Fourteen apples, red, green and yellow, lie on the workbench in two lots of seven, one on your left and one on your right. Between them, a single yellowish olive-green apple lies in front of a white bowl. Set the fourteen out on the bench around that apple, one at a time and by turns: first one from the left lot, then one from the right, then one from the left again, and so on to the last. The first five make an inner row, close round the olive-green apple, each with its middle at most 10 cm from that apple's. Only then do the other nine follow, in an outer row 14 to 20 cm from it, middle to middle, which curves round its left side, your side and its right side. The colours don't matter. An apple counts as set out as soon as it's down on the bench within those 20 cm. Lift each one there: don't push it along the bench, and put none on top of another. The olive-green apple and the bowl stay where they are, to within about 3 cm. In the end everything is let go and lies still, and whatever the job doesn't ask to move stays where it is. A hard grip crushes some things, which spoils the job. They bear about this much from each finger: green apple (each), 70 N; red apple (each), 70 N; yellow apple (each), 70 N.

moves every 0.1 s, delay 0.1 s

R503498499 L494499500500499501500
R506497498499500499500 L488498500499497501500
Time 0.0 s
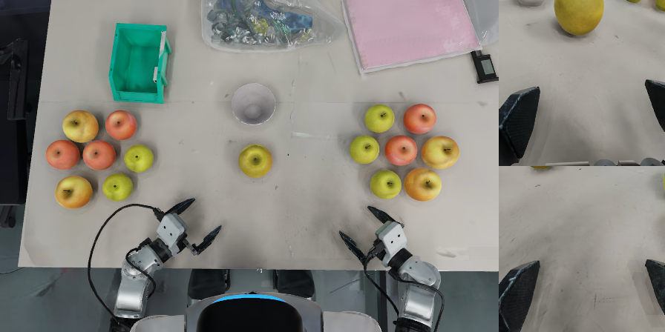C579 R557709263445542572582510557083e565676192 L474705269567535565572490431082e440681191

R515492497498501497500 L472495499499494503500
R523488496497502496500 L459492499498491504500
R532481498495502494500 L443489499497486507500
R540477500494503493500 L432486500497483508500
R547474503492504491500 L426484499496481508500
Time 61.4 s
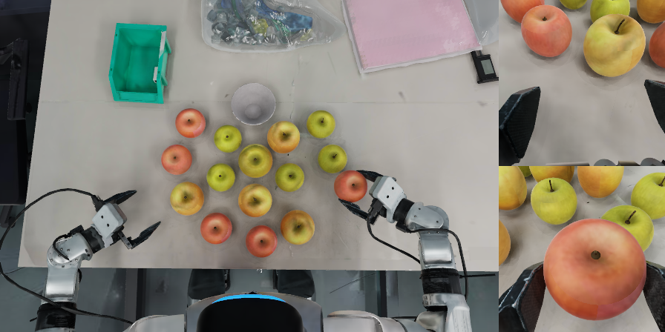C579 R549699280428547551559502581068e580665214 L443699272566549557564504423081e422660201

R491503494501494500490 L496502499
R498500498 L497502499
R502498500 L497502499
R503498501 L497502500
R503498502 L498502500
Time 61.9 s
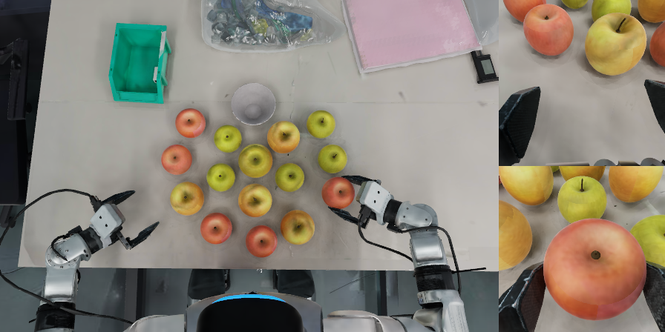C579 R544701277423547543550502587068e579667215 L442699272565549558564504424081e422660201

R503498501 L499501500
R504498501 L500501499
R503498501
R501498502
hold
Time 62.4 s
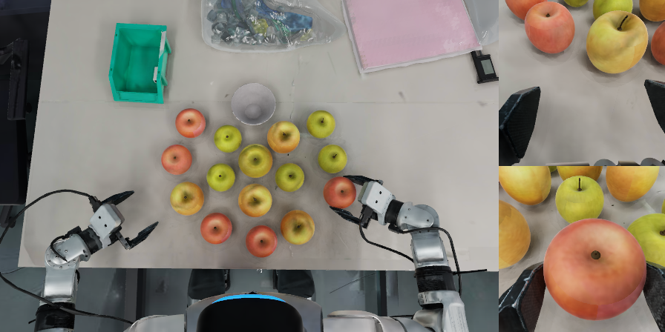C579 R545701277424547544551501586068e579667215 L442699272565549558565504424081e422660201

hold
R493503498500498500490
R487507496499495499490
R481516495499492499490
R480524494499491498490
R488523495499494498490
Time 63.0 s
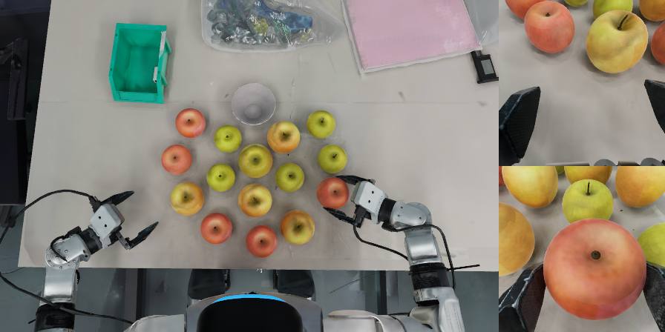C579 R541703277421546541546502589068e578669216 L442699272565549558565504424081e422660201

R495519495499496498490
R499512496499498498516
R499508497500498498516
R499505498500498498512
R499505498
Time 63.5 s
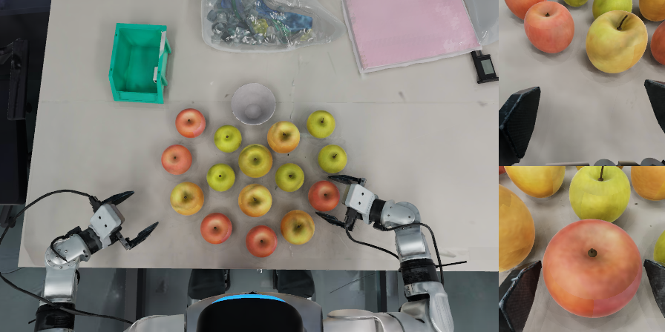C579 R538708276420546538543501590081e576672217 L442699272565549558565504424081e422660201

R503501496
R508499494
R515494492
R519489492
R526485489499500499500
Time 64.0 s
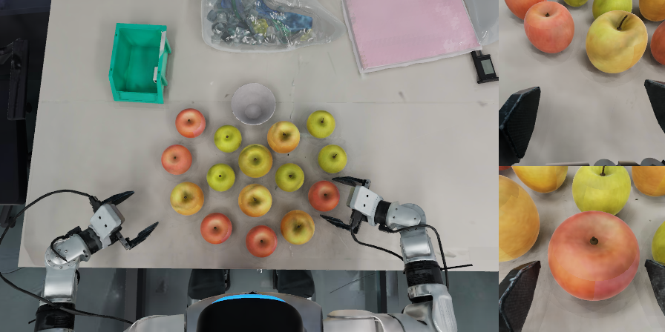C579 R542707274420547537542501591082e577670216 L442699272565549558565504424081e422660201

R530483489499500498500
R535483488498500494500
R538485487496500490500
R531489490497500491500
R521493493498501494500
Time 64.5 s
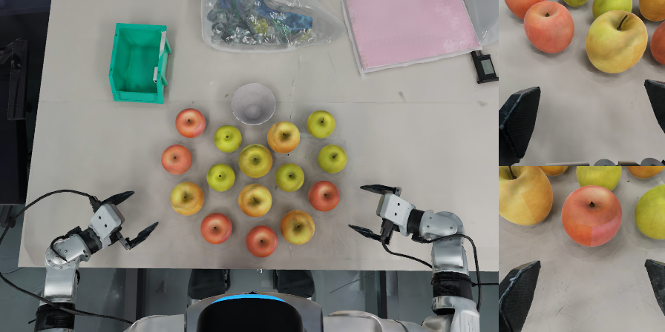C579 R556700269424555534542501591082e581662213 L442699272565549558565504424081e422660201

R510497497499501497500
R506499498
R502500499
R502501499
R502501499
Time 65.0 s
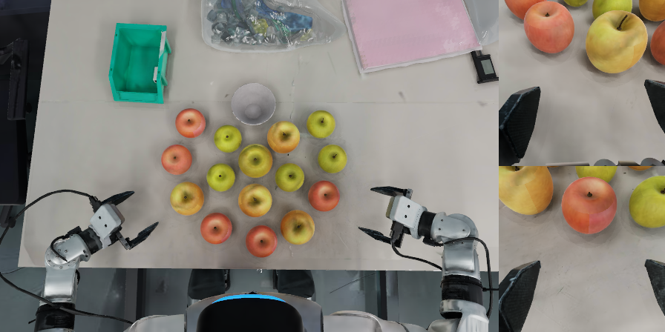C579 R559699268426558534542500591082e582659212 L442699272565549558565504424081e422660201

R502501499
R501501499
hold
hold
hold
hold
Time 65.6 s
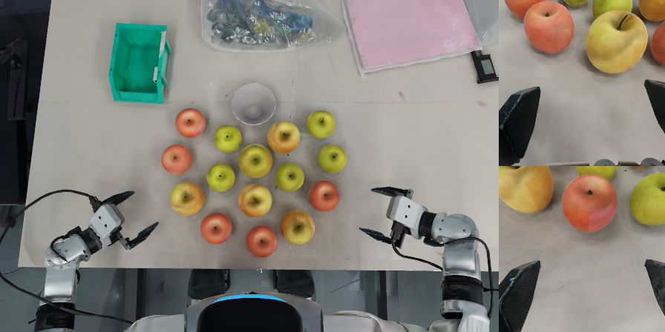C579 R559699268426559534542500591082e582659212 L442699272565549558565504424081e422660201

hold
hold
hold
hold
hold
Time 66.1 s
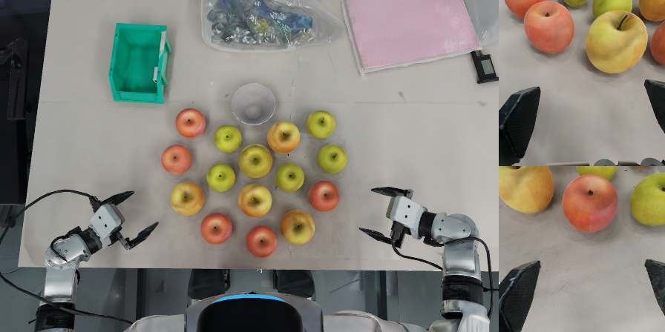C579 R559699267426559534542500591082e582659212 L442699272565549558565504424081e422660201

hold
hold
hold
hold
hold
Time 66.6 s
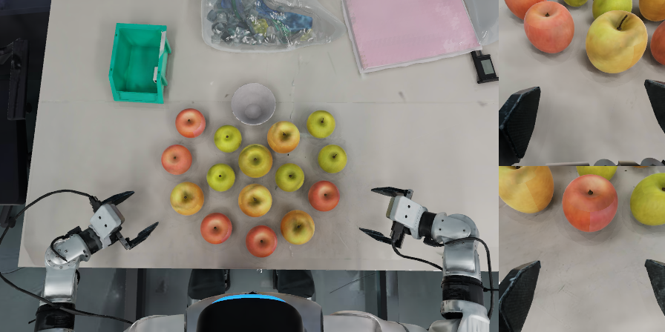C579 R559699267426559534542500591082e582659212 L442699272565549558565504424081e422660201

done
